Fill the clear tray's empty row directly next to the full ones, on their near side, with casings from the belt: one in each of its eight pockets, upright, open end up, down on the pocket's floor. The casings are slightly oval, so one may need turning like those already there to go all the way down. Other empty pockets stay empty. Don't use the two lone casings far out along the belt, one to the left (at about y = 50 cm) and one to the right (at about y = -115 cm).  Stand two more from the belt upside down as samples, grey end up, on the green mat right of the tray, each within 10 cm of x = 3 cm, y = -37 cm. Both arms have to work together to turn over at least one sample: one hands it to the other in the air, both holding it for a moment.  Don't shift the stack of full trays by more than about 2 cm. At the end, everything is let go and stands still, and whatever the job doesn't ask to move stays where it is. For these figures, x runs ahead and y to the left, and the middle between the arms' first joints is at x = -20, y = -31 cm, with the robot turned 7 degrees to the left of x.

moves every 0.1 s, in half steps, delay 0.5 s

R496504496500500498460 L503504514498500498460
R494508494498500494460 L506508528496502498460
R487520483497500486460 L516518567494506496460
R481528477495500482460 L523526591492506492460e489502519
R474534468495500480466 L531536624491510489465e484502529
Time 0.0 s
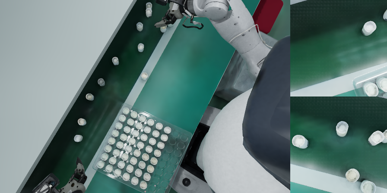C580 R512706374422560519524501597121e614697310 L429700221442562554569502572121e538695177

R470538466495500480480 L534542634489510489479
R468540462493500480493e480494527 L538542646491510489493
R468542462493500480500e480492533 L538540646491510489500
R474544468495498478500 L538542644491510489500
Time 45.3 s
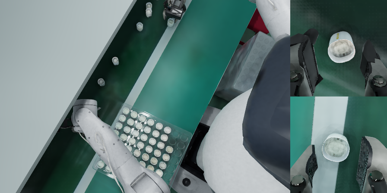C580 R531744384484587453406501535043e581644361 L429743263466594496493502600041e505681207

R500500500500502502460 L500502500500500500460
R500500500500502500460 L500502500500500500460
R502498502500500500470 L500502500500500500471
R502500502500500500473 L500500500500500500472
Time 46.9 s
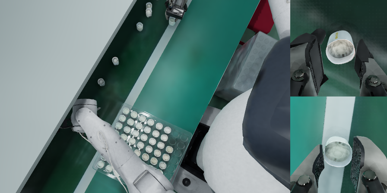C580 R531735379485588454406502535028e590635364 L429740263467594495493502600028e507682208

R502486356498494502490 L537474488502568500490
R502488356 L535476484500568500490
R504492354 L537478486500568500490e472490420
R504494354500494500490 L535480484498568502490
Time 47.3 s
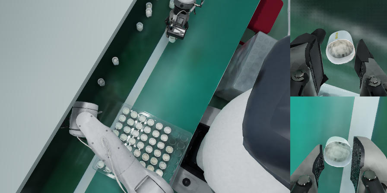C580 R530728352485587453406502534028e604628366 L431732264467594503516502599028e507684203

R504496352500492500490 L537482484498568502490
R507500350498492498490 L541484486500568502490
R507502350498492498490 L539486484500568502490e465466438
R506504352500492498490e407534485 L541488484498568500490e459458442
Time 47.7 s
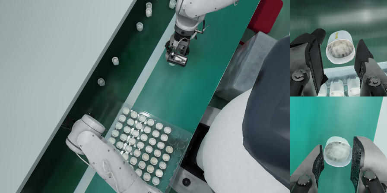C580 R530726324484587453406500533028e606628365 L439727264474594520562500579028e507685191

R509506350498492498490e399548474 L535488480496568502490
R509508346496492500490 L537488486500568502490
R510512350498492500490 L539492486500568502490
R510514352498492498490 L539494484498568502490e459452474
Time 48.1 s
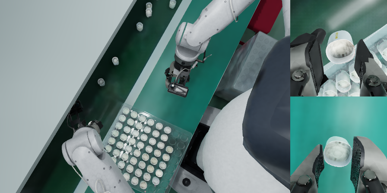C580 R529726296484587453405500532028e594628365 L448723263487594531592501538028e503682180

R509520376498492498490e416566435 L531500488498562502490e457448480
R506522398498492500490e439564440 L519504485498554502490
R504524436 L512506493498536500490
R504520462 L504506496498520502490
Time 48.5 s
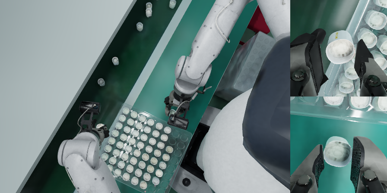C580 R529727268485587453405500530028e574636359 L458721261503594534599501488028e496676172

R501512486 L493504490496510504490
R502506494 L492502492e482470493
L494500496
L496500498
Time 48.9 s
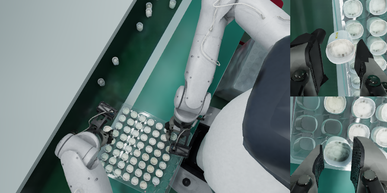C580 R530731247487587452404501526028e559646348 L466722259517594530585501448028e490667169

hold
hold
R500506498500500504490
R500510498502500506490
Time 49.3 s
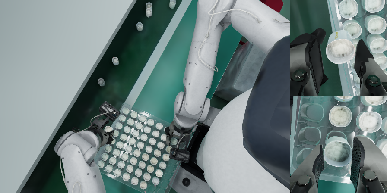C580 R530733244488587452403501526028e556649346 L466722259519594528581501442028e484659167

R506514496502500506490
R506512494502498506490
R506508496
R502508498
R500512500
